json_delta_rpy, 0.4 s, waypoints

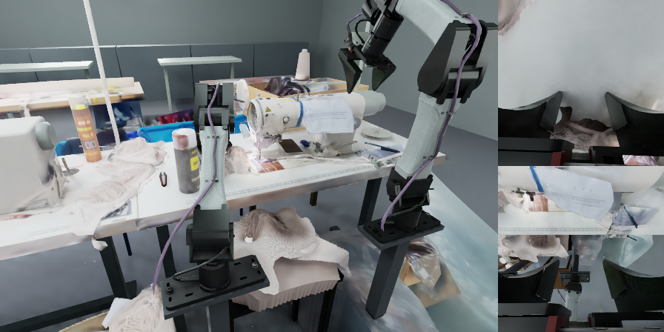R 278 -289 313, 48 0 -88, 0 -100 0, 87. L 567 124 18, 57 29 -77, 46 -89 0, 86. Camera -394 322 480, 83 -31 -46, -35 -94 0

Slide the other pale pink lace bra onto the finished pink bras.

{"right": {"position": {"x": -0.1, "y": 0.2, "z": 0.1}, "rotation": {"roll": 0.1, "pitch": 0.0, "yaw": 0.0}}, "left": {"position": {"x": -60.1, "y": -17.1, "z": -2.4}, "rotation": {"roll": -3.3, "pitch": 7.6, "yaw": -1.3}, "grip": 1.00}}
